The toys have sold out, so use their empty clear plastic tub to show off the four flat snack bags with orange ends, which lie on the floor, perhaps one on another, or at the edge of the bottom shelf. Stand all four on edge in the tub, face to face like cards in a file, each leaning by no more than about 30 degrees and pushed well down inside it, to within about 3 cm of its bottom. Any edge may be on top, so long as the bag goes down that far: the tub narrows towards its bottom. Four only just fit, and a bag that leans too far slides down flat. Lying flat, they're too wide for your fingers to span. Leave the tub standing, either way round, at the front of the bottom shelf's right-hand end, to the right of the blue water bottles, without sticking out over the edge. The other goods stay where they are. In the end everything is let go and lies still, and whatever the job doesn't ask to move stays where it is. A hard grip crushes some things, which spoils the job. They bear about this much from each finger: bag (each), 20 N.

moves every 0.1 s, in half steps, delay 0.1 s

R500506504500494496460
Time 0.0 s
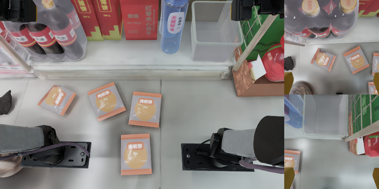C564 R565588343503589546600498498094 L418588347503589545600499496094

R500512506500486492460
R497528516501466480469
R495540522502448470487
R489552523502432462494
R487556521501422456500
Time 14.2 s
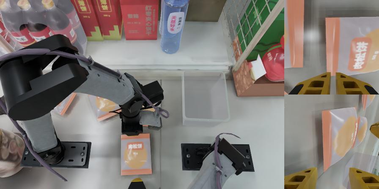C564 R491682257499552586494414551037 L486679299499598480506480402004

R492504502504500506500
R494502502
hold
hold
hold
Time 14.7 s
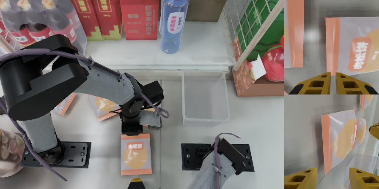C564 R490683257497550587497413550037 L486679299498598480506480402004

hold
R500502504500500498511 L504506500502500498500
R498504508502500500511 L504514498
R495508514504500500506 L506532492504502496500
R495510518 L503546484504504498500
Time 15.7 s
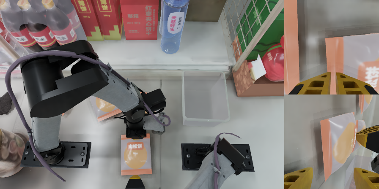C564 R489684259496549587498413549048 L490688298503598482503482402004

R502502508 L480528495502498506500
R503502516 L480522495502498506500
R503502524 L476518493502500508500
R504502536 L476512493502500508500
R501498542 L476510493502500508500
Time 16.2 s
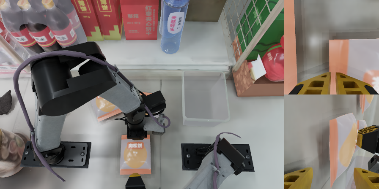C564 R488685261497549587499413549048 L490691298503598483503482402004

R499494544 L478510493502500506500
R495490542 L478510493502500506500
R492486540 L480508493502500506500
R492486538 L486506495
R494486528 L492504498
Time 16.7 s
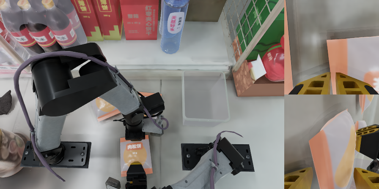C564 R489687271497548588498412548048 L488692297501599483503483401004

R495486518
R494488506
R494488500
R494488498
R496488498
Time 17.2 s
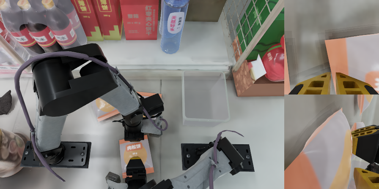C564 R489687274497547588496412547048 L487693297500599483503483401004

R496488498
R496488498
R496492498
R498496498
hold
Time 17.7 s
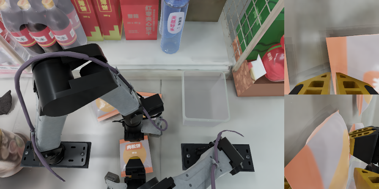C564 R488686274496548587497412548048 L487693297500599483503483401004

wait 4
R502500500502500500495
R502498500502500500495
R500496500500500500494
R500494502500500500494
R500490502502500500494
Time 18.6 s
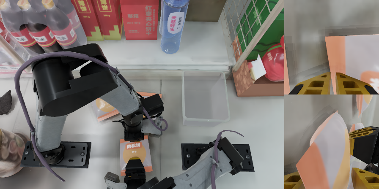C564 R488685274496549587497413548042 L487693297500599483503483401004

R502490502502500500494
R502488504502500500494
R500486504502500500494
R500488504502500500494
R500488506502500500494
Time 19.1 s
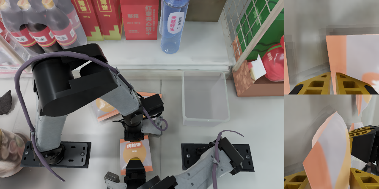C564 R488684274497549587498413549034 L487693297500599483503483401004

R500490506504498500494 L502498502
R500492506504498500494
R500494506504498500495 L502480506
R498494506504498500507 L501462510
R498492506 L501430522500498498500
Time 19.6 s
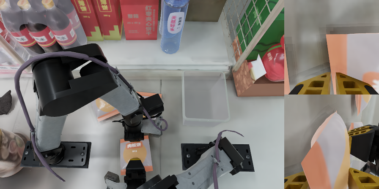C564 R488684274497550587498413550031 L486692297499599483503483402004

R498492504 L506404534502498494500
R496474506 L477408557506488496500
R496458506500500502500 L444424571508480502500
R501440524493516512500 L393454574506470508500
R504432540489532519500 L360476568504468508500
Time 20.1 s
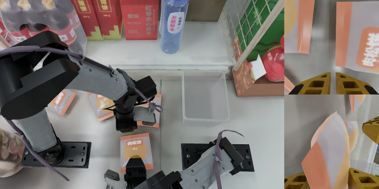C564 R489679276498549587498413549031 L478677303497598481514481403004

R516434559482552527500 L338506556510470503500
R524442566478566537500 L337526548518474497500
R534450566475574541500 L356534533528482500500
R536454562475576543500 L373532520532488506500
R539456554477576545500 L417518507521496509500
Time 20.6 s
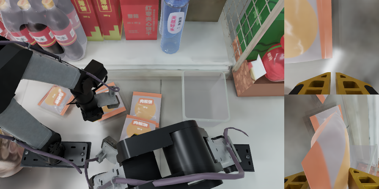C564 R491663290517559579536422551031 L448680314503600491541490409004

R539458550479578547500 L450508501511502511500
R539460548481578547500 L476500505508504506500
R537460546483578547500 L484498505506502504500
R539460544485578547500 L486498505504502504500
R537458542487578549500 L488498503
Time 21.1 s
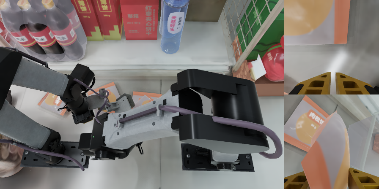C564 R499650305532575558579445527031 L442682314501600496542496409004

R536456542491578550500 L488498503
R532454542493578550500 L490498503
R530452542495578552500 L492498502
R525450544497578554500 L494498502
R529448544499580554500
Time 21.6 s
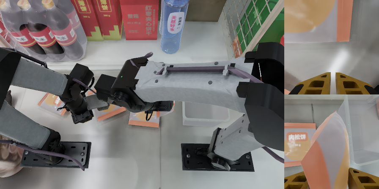C564 R511640316534586538594472479031 L441682315500600498541498409004

R531450544501578552500
R538452540501578550500
R540454540503578550500
R546460539503580550500
R548464539503580550500
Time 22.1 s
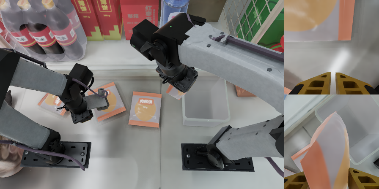C564 R525630326525594525572499430031 L440682315499600498541498409004

R556478535503578548500
R558488534503578548500
R562508528499574548500
R563528524499572548500
R541536515498552540500
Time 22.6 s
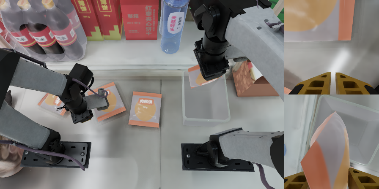C564 R545627332514598516519513403031 L440682315499600498541499409004

R518534505496534534500
R492520507498516526500
R483512511501506520500
R479506513501500516500
R479506513501500512500
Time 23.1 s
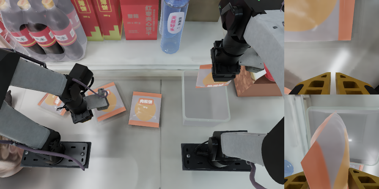C564 R552631332505599512496513401031 L440682315499600498541499409004

R481504511501500512500
R481504511501500510500
R485504509500498508500
R490506507498498506500
R494504506
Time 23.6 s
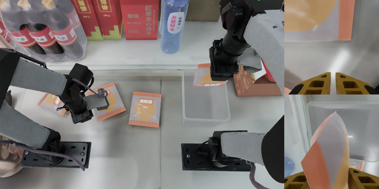C564 R550632333501599513496513401031 L440682315499600498541499409004

R496498504
R498496504
R500496504
R502496504
R502496504
R502496504
R502496504
R500496504
R500496502
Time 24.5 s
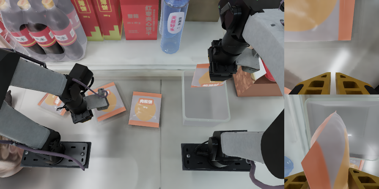C564 R550632333499599512496512401031 L440682315499600498541499409004

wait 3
R502508502500502502500 L502506500
R504518504 L504512502
R506546506496500508500 L506530502
R508572502489502513500 L508548498
R504594496483500513500 L510556493
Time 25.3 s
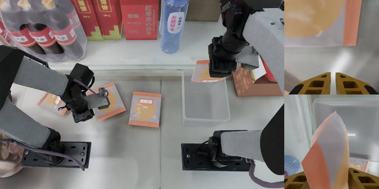C564 R550634337498599516494515401031 L441684317500600501541500409004

R498598494483498511500 L511556491494502504500
R496596496485496509500 L520542493
R498594496486498507500 L528528496496500502500
R498588494484498505500 L538514502498484500500
R498582494484498503500 L548506507502470500500
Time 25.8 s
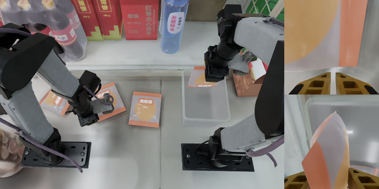C564 R551651342494599511494511401031 L443693315499600497541498409004

R498568496484498503500 L552504503502454500500
R498558498486500503500 L550504497502442500500
R498546500488500503500 L548504497500434500500
R500534508492500504500 L550504497500432500500
R500520508494500504500 L552504503500432500500
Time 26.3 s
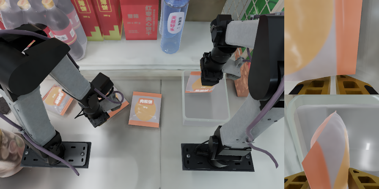C564 R552664344494600503494502400031 L452693315499600499564499423004

R500512506 L552504503500430500500
R500506500 L552504507500430500500
R498506496 L552504507500432500500
R498506496 L544498503500440500500
R498506496 L534490494500450500500
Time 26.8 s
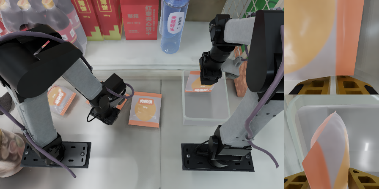C564 R552665346494600502494501400031 L461693315500600499589500454004

R498506496 L523462489500466500500
R500506496 L518434493502480498500
R500504496 L526430508506490494500
L527446514508496493500
L523472511506500494500
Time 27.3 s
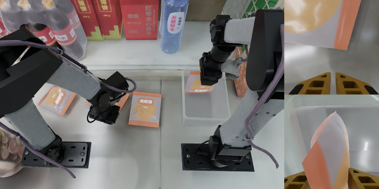C564 R552665346493600501494501400031 L461684312498600497596501471004

L519486509
L520492507
L518492507
L518492507
L519492509
L515494509
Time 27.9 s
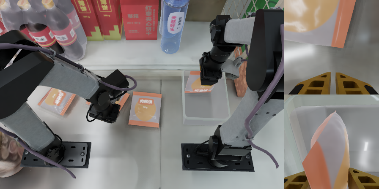C564 R552665346493600501494501400031 L462682312499600498596501471004

L510496507
L504498502
hold
hold
hold
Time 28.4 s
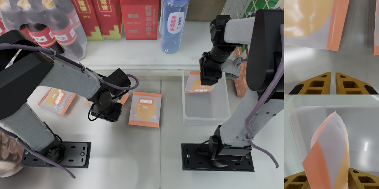C564 R552665346493600501494501400031 L464681313500600499596500471004

hold
hold
hold
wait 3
R500500500500500500514 L509498509500508500500
R500500500500500500507 L517496517500518500500
